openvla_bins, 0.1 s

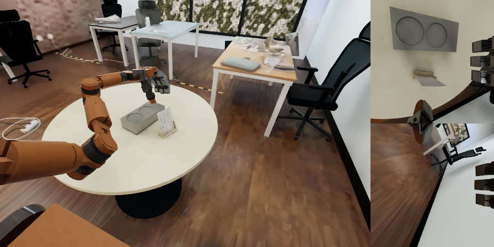R 593 463 618, 8 26 96, -95 -26 15, 114, tips -129 -30 147, -227 -163 111, -204 -195 108, -176 -221 95. L -163 -131 903, 13 96 25, -13 -23 96, 114, tips -132 40 142, -208 171 112, -182 201 111, -153 225 99. Base. Head 24 39. Camera 673, 2 -78 -62

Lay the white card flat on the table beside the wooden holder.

128 128 128 128 128 128 255 128 128 128 128 128 128 128 128 128 128 128 128 128 128 128 128 128 128 240 128 128 128 128 128 128 128 128 128 128 128 128 132 129 126 128 128
